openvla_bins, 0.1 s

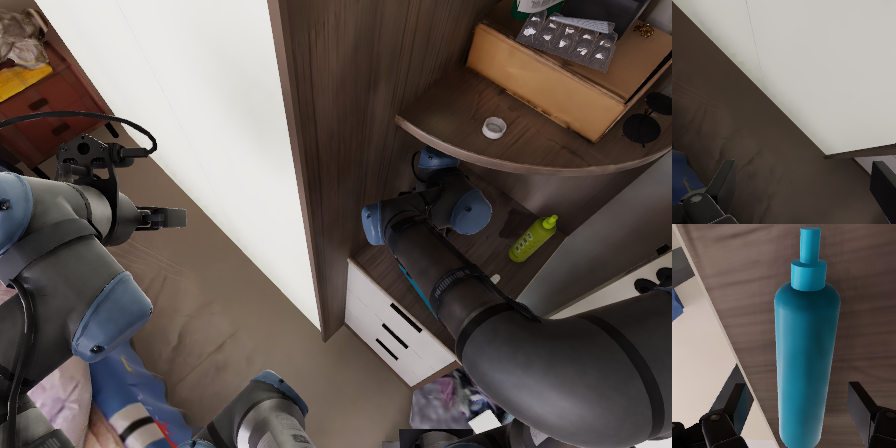R 209 109 971, 2 78 62, 84 -35 41, 69. L -298 -7 647, 2 0 100, 100 -2 -2, 88. Camera 985, 0 -46 -89

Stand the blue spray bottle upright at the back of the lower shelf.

129 132 134 128 128 128 184 128 128 128 128 128 128 255
